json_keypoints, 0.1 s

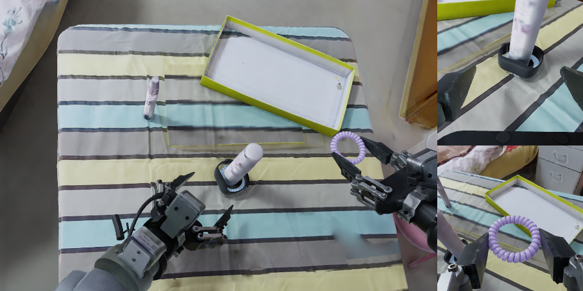R 373 -154 191, 78 37 -51, 45 -89 3, 53. L 350 39 55, 63 -64 -44, -70 -72 5, 84. Camera 140 201 850, 34 -21 -92, -8 -98 19
{"right": {"points": [280.3, -197.9, 252.4, 357.1, -121.0, 189.7, 389.8, -186.3, 192.2]}, "left": {"points": [274.7, 116.1, 108.3, 313.7, 2.0, 57.7, 386.0, 76.2, 52.7]}}

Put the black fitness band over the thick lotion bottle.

{"right": {"points": [285.1, -143.2, 250.3, 362.1, -67.7, 189.1, 391.9, -122.3, 190.9]}, "left": {"points": [262.1, 147.5, 119.2, 301.2, 33.5, 68.4, 373.6, 107.9, 63.4]}}
